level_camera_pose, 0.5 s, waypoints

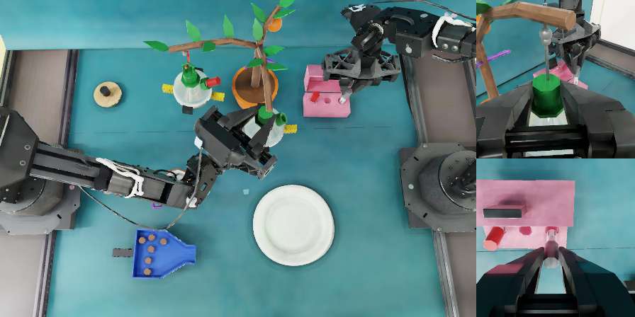R 255 713 358, -1 100 -10, 100 1 -1, 14. L 52 588 245, 66 8 74, 75 -2 -67, 24. Camera 796, 0 97 26, 100 0 0
R564678340499600490600501499014 L513647311566508574575498433024

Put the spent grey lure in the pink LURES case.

R563682339499600490600501499000 L513647311566508574575498434000
